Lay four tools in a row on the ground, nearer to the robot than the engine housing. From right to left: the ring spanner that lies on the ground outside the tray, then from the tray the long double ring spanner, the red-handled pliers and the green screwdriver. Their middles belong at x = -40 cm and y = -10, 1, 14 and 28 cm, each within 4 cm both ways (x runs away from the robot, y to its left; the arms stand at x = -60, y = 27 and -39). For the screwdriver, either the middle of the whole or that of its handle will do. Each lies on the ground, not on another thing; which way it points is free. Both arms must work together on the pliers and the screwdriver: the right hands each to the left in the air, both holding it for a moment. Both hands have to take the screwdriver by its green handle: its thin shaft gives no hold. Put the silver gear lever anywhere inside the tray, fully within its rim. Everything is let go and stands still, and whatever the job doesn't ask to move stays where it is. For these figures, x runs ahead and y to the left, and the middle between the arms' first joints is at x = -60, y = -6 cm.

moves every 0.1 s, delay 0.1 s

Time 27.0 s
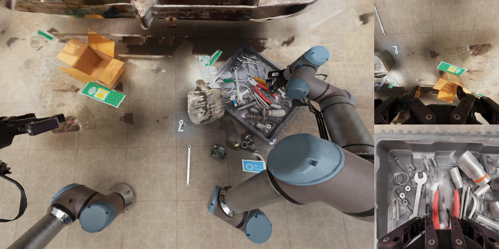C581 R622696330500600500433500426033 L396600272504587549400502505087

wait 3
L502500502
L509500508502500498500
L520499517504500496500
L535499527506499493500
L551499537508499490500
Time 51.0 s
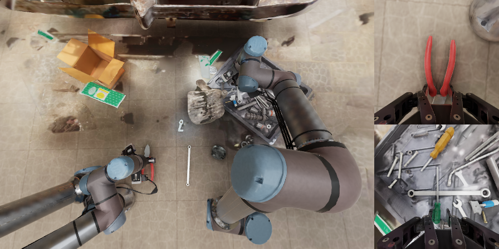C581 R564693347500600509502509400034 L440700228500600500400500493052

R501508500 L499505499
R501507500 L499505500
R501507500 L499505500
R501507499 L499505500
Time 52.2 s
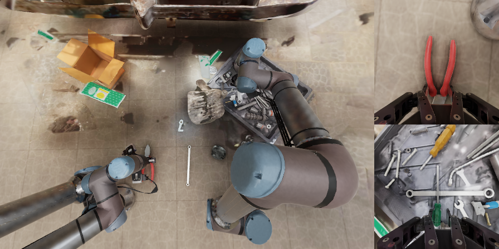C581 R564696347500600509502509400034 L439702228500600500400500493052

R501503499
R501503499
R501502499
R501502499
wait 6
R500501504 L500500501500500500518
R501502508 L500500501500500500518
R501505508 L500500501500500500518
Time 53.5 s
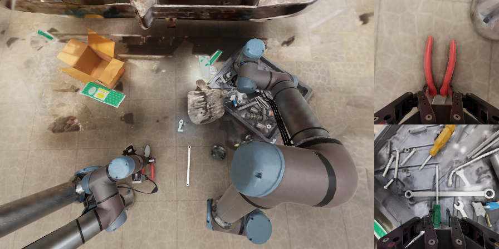C581 R565697347500600509502509400034 L439702228500600500400500493052

R501508508 L500500500500500500518
R501509505 L500500500500500500513
R501510504
R501507503500500500466
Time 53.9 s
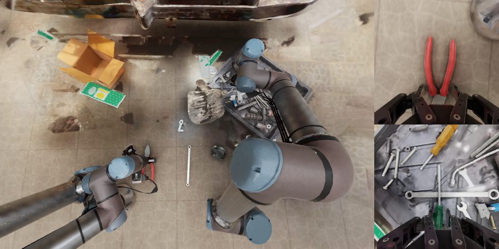C581 R565699348500600509502509400034 L439702228500600500400500493070

R500505502500500500466
R500502502500500500466
hold
R500500501500500500478
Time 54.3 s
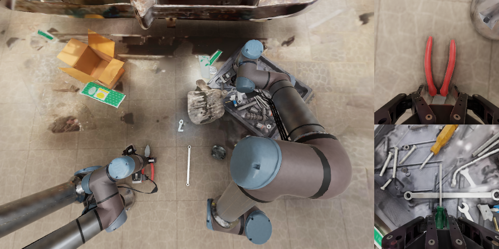C581 R565700348500600508502508400022 L439702228500600500400500493070

R500500501500500500478
R500492501500500500478 L500495500
R500484500 L500490500
R501468491 L503478501504501496485
R503452482 L505467502507501491485
R505440465497501504490 L515455504510502487485
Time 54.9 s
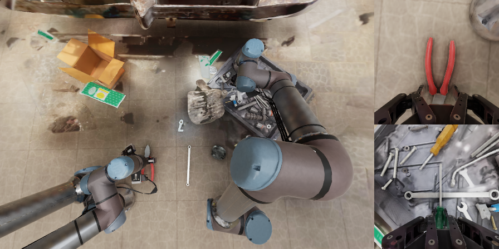C581 R565696348500600508502508400022 L440699228501600501400501493069

R506436449493501507490 L523447506512502485490
R507437437488503513490 L534442508512502483500
R505452448489502512490 L529455507510501487500
R505454444486503515490 L534454508510501487500
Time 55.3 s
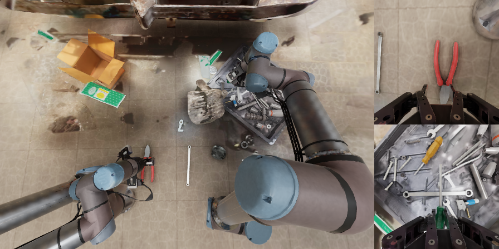C581 R567682336494600502500502400022 L446687230514598511401515496054

R505456441484504518490 L538453508510501486500
R506453434481505521490 L544448510511502485500
R507450429480505523490 L549443511512502483500
R508448425478505524490 L552440512513502483500
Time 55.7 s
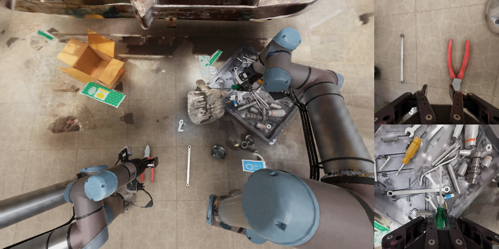C581 R568672321479597488497487401022 L455676232525595518403526499054

R506459442484504519490 L541454509510502487500
R506458441483504519490 L541453509510502486500
R506458439483505519490 L542452509510502486500
R507454433481505521490 L546447510511502484500
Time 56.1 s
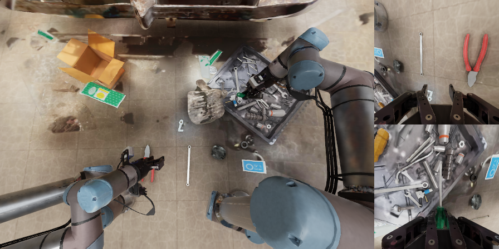C581 R570663305462589474497471404022 L466664234537589526407537503054

R507451428479505523490 L550443511512502483500
R507448425478506524490 L552440511513502483500
R506447423478506525490 L553439511513501482500
R504458442483505519490 L541453509510501487500
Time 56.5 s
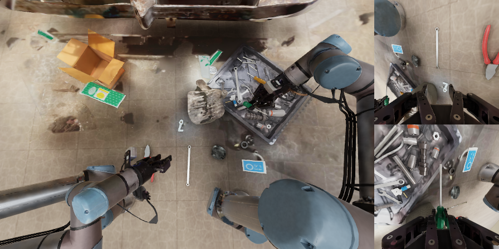C581 R572652288445574462500454411022 L478650237549580534414549509054

R500456442483504519490 L541453509510501486500
R496454442483504519490 L542452509510501486500
R489449439481505521490 L546448510512502485500
R482444436479505523490 L550443511513502484500
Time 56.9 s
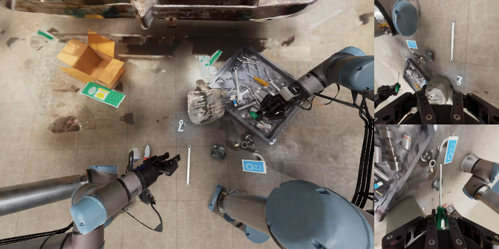C581 R572641273432557454506442419022 L488639239559570540420558515054

R471441437478506524490 L552441511513502483500
R463439440477506525490 L553439511513502482500
R453439447477506525490 L553439512513502482500
R446439453477506525490 L553439512513502482500
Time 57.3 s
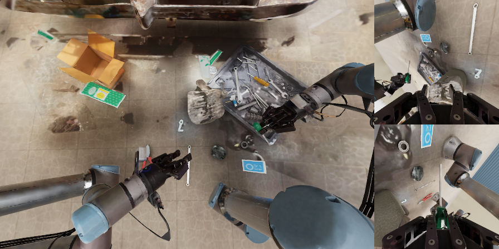C581 R565628258421533449515430431022 L500625241569556546430567523054

R439441461477506525490 L553439512513502482500
R433442468477506525490 L553439512514502482500
R447456478482504519490 L540453509510501487500
R447460482485503516490 L539455508511501487500
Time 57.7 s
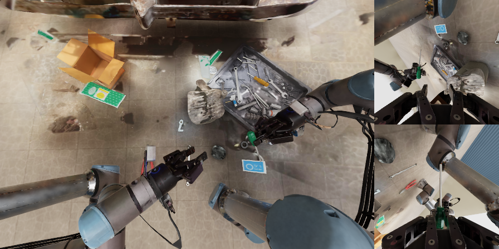C581 R550614249414506449528422444022 L513610244577540549441574532054

R446462484487503513490 L538455508511501486500
R451467487491502510490 L534460507512501485500
R457471488494501507490 L530465507512502484500
R470480492497501504490 L520475505510501487500
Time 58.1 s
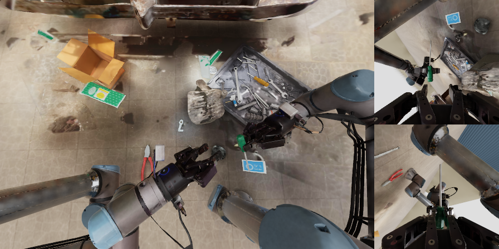C581 R538606246413492451535420451022 L522600246581527552450577539054

R481487495 L512485503507501491500
R489492497 L506492502504500495500
R494496498 L503496502502500497500
R496497499 L501498501
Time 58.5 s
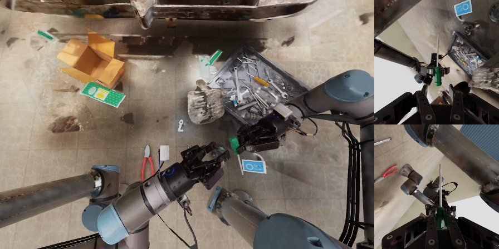C581 R534603245413490452536420452022 L525597246583518552456578544054

R498498499
hold
hold
hold
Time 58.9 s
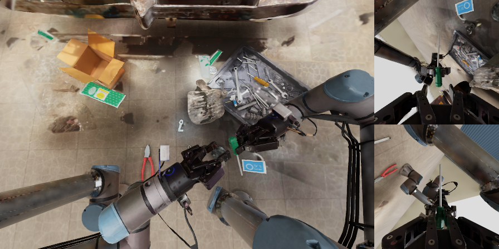C581 R533602245413490452536420452021 L525596246584517552457579544054

hold
R498500499 L502502502
R497500498 L503503502498500499500
R495500497 L504503503
R495499497 L505503502497500499500
R495499497 L505503502497499498500
R495499497 L505503502497499498500
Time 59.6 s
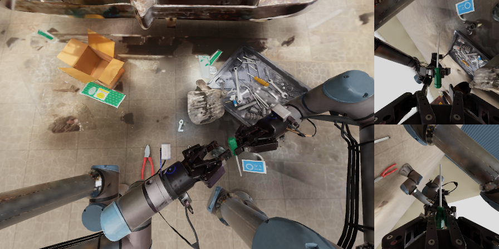C581 R532602244413490452536420451021 L526597247584517552457580543054

R496499497 L504502502
R496500498 L504501502
R496500498 L503501502
R496500498 L503500502
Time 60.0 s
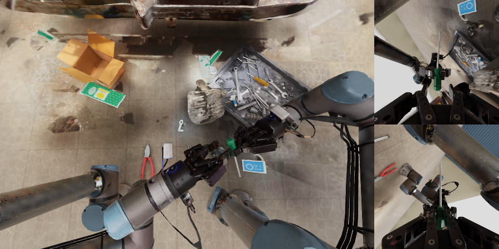C581 R531602243413490452536420451021 L527598247584517552458581541054

R496500498 L503500502
R496499498 L503500502
R497499498 L504500502
R497499498 L504500502
